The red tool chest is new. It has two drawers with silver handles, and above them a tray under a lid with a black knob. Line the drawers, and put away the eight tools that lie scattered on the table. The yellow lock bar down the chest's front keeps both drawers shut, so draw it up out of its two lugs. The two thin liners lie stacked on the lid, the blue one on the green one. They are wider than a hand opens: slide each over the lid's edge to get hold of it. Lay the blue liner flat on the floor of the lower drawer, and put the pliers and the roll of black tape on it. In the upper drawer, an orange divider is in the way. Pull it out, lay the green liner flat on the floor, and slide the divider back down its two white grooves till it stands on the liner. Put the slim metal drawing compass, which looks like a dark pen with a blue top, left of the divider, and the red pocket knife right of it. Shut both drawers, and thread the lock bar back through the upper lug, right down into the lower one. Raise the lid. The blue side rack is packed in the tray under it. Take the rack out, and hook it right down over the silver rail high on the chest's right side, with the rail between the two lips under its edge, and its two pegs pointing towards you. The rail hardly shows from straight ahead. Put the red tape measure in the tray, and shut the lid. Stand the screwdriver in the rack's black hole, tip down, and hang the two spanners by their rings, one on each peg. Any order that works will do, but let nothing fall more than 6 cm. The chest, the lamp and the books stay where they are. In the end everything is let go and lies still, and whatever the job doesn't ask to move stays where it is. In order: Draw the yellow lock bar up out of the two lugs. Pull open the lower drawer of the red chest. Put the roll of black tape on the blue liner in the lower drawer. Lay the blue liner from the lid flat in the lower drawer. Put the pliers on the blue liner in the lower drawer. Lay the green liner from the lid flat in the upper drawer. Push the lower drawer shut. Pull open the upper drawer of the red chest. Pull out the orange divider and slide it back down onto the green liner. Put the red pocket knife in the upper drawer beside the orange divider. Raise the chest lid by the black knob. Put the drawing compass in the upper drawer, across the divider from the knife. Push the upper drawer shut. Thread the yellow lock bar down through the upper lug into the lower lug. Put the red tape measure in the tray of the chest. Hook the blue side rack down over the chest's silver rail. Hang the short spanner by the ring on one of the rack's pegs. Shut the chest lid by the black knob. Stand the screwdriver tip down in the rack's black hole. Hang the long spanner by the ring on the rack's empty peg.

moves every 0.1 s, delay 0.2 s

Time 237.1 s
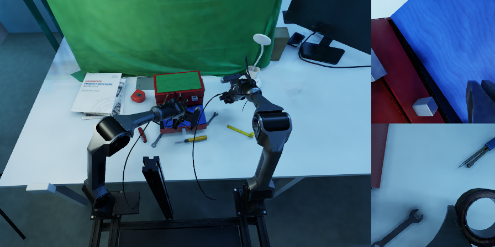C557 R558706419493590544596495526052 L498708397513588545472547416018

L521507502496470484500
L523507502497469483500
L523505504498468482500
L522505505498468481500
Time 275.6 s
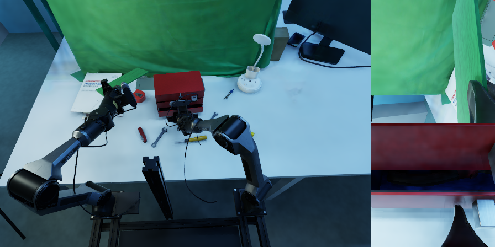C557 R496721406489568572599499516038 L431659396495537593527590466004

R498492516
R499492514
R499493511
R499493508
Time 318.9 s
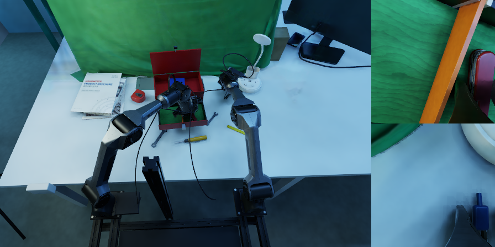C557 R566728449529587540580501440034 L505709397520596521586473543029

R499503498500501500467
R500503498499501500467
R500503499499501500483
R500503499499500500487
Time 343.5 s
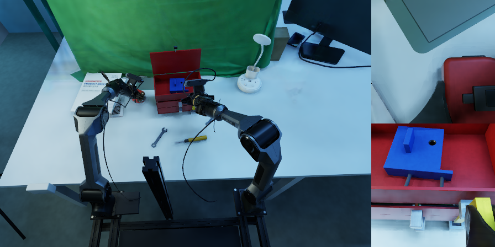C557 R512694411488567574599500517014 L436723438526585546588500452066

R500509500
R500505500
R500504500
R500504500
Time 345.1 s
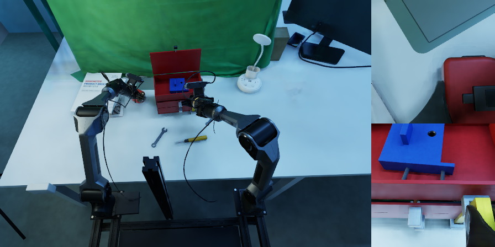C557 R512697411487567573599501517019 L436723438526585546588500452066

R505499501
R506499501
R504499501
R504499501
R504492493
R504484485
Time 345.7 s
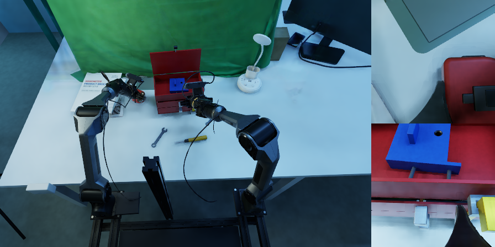C557 R511697411486567573598501517034 L436723438526585546588500452066

R503474473
R502464464
R494465476
R487470491
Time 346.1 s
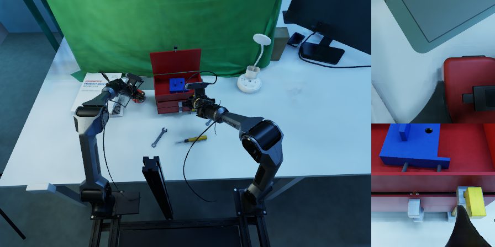C557 R514691404489568573599500515034 L436723438526585546588500452066

R474475515499500501500
R463475532498501501500
R457479542497502501500
R456483543497502500500
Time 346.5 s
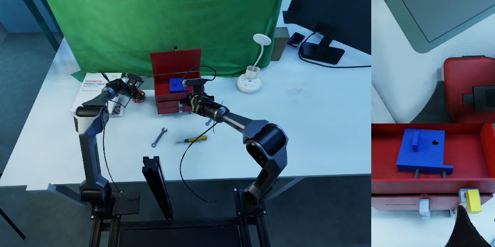C557 R506684410491569571599500512034 L436723438526585546588500452066

R461488542496502500500
R466491540496502500500
R473498535497501500500
R479504532498501500500
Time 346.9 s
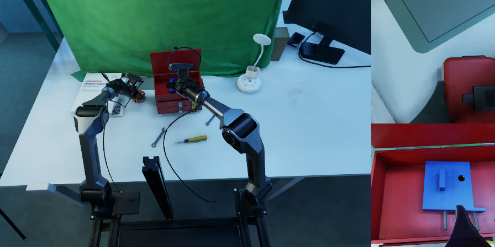C557 R493683425494573568600500508034 L436723438526585546588500452066

R488507527
R494508522499501501500
R498501512
R498494505
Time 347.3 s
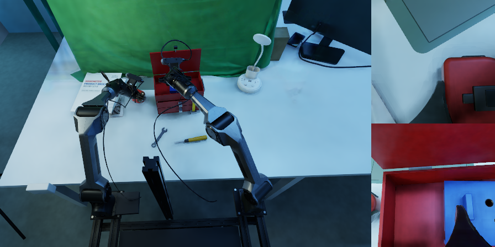C557 R489689433497576565600499506034 L436723438526585546588500452066

R498490501
R497488501502499501500
R497488501502499501500
R497489500502499502500
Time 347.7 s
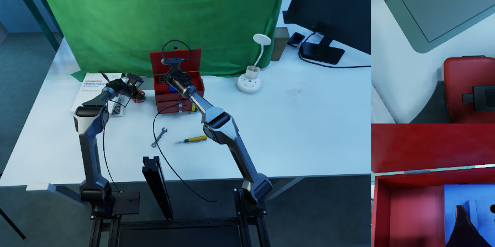C557 R489690434497576565600499506034 L436723438526585546588500452066

R498491500
R498493500
R498494500
R498495500
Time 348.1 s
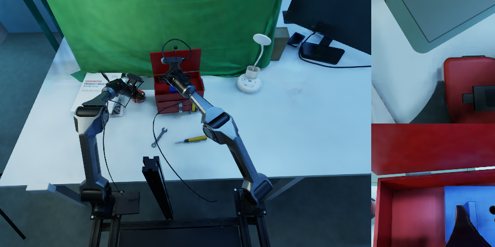C557 R489689434497576565600500506034 L436723438526585546588500452066

R498496500
hold
hold
hold
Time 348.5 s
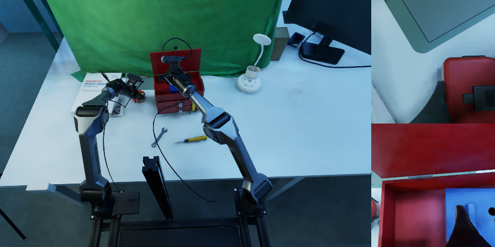C557 R488687434495575566600500506034 L436723438526585546588500452066

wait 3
R498510500
R497519500
R497524500
R499525501
R500514502
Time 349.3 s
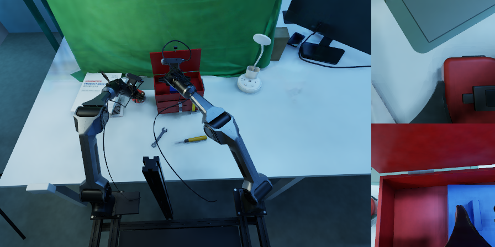C557 R488693434495576565600501506034 L436723438526585546588500452066

R500504502
R501501501
R501502501
R501502501
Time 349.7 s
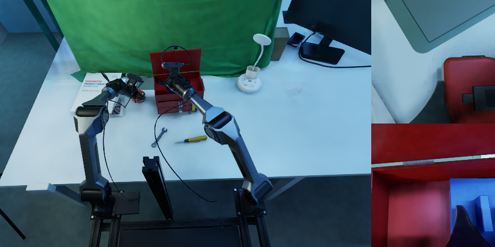C557 R488696434495575566600501506034 L436723438526585546588500452066

hold
R501501501501500499467
R501501500500500499467
R500501500500500499482
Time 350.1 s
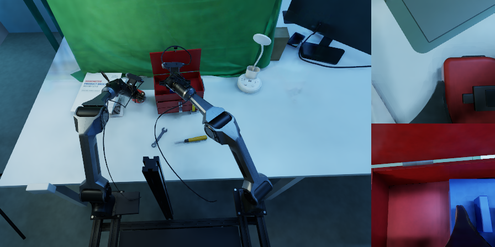C557 R488696434495575566600501506019 L436723438526585546588500452066

R500501500500500499494
R500501500500500500494
R500501500500500500494
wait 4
R500495499
R500488498
R501475498
R501461498
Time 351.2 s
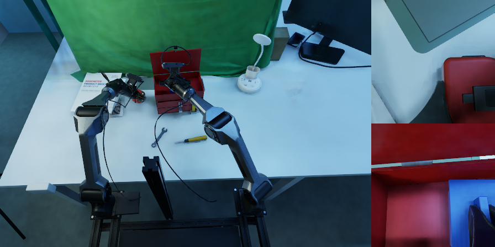C557 R488695434496575566600500506008 L436723438526585546588500452066

R501455497
R502456496
R511469494
R520480494
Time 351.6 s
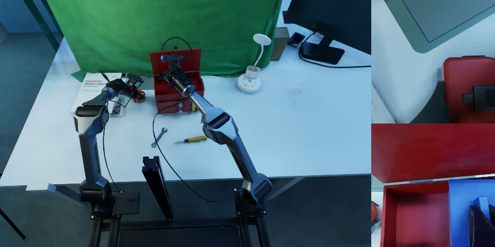C557 R488681434496573568600501506008 L436723438526585546588500452066

R532488492498498499494
R543488493
R558485493502497502494
R568484491503496503494
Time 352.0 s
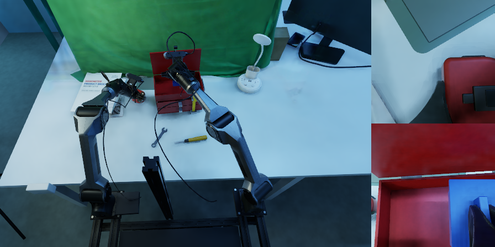C557 R499679431497577564600498508008 L436723438526585546588500452066

R574483491503495502494
R575483492503495502494
R559484502503495502494
R544485511503496502494
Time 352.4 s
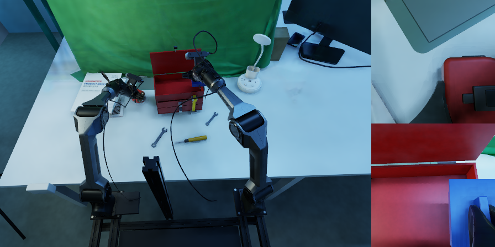C557 R524676428494576564599499512008 L436723438526585546588500452066

R520497517503497502494
R505509518503498502494
R495518514503498502494
R492525509502499502494
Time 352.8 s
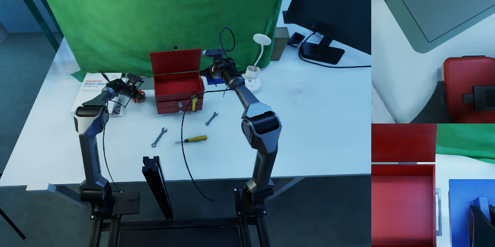C557 R532677432491576565599499515008 L436723438526585546588500452066

R493524504
R494521503
R495511503
R496502503
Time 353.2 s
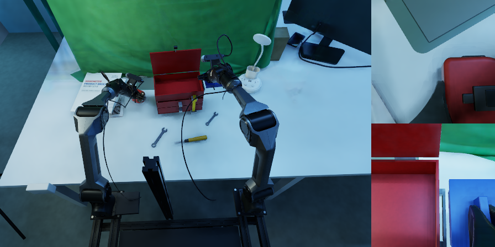C557 R531686433491576564599500515008 L436723438526585546588500452066

R498497503
R499496503
R499497502
R499497502
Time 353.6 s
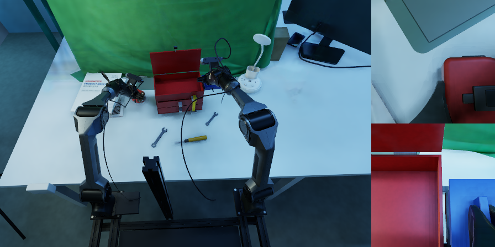C557 R530687433491576565599500515008 L436723438526585546588500452066

R499497502
R499498501
hold
hold
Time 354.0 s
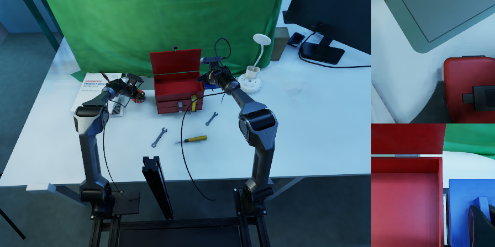C557 R530687434490575565599500515008 L436723438526585546588500452066

R498499500
R496499499501499501494
R496501499
R496503499
R497504498
R497505499
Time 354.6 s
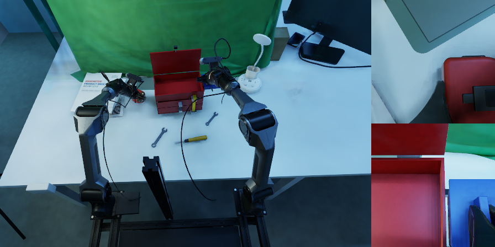C557 R529688434489574566599501516008 L436723438526585546588500452066

R498507499
R499508499
R500511500
R500512500
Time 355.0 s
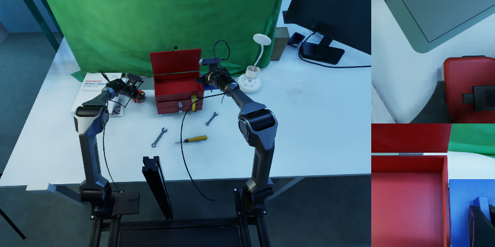C557 R528689434489574566599501516008 L436723438526585546588500452066

R500509500
R500507500
R500505500
R500504500
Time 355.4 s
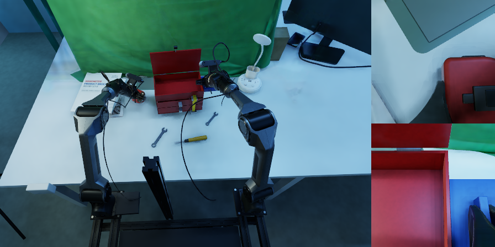C557 R528691434489574567599501516008 L436723438526585546588500452066

R500503499
R500503499
R500503499
R500502500
hold
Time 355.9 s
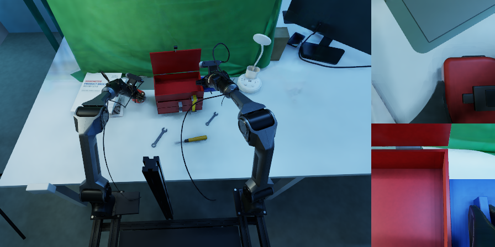C557 R529692434489574566599501516008 L436723438526585546588500452066

hold
R500501500500500500522 L501488500
R500501500500500500522 L501476499
R500501500500500500514 L503454493501498499490
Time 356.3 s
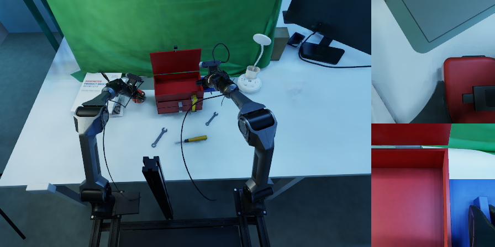C557 R529692434489574566599501516014 L436723438526585546588500452066

L505431489503496499490
R500490499 L505411487505494498490
R501478498 L507401486507493498490
R503470486498494495500 L514402483507493498490
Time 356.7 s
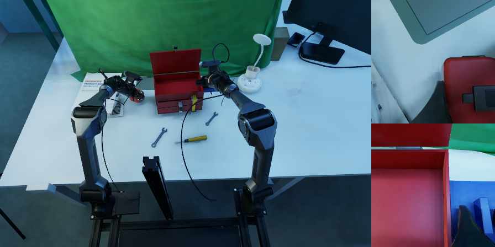C557 R528692434489574567599501516028 L435712434524587544590498456066

R505465473497488491500 L519404483507493498490
R506465456496479486500 L534419488508493497490
R506468445495473482500 L546434491508492497490
R506475437493469479500 L563457498507492497490
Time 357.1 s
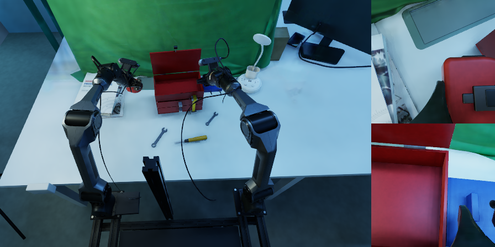C557 R529682428487576564596492528028 L439687429520585548593498464066

R507480435492468478500 L574474502507492497490
R507483435492468478500 L578485506507492496490
R507486435492468479500 L576493507506492496490
R507490431492467479500 L560492506506494497490
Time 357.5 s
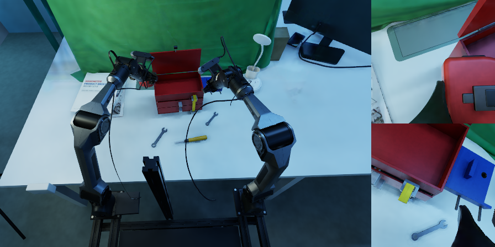C557 R533672407485583553572472563028 L465682429516583553596498473066

R508493428492467479500 L544487505506495497490
R508503434492467479500 L524482504506497498490
R508511443492467478500 L512478504506498498490
R506523464492468478500 L506477503506499498490
